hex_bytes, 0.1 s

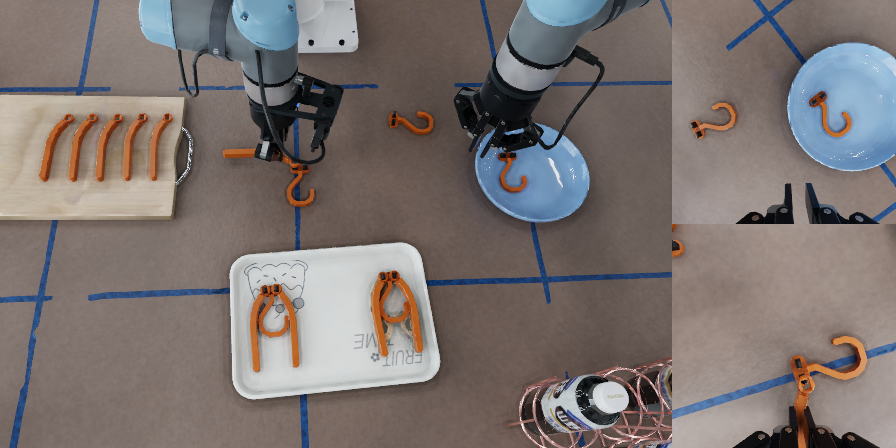R -56 780 491, 0 100 0, -27 0 -96, 10. L 264 685 453, 0 100 0, 82 -1 -57, 17. Camera 814, 5 91 42, 100 -6 0

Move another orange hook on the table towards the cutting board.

7FD801828800800800FF9800800800800800800D00
